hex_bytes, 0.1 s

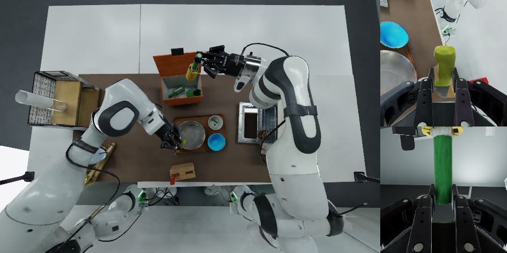R 33 439 314, -96 6 29, -29 -8 -95, 24. L -49 562 -36, 52 62 -59, -27 -54 -80, 30. Camera 874, 0 100 9, 100 0 0

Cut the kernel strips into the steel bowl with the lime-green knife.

800800800800800800FFC80C70E77E8318D36A0FEC
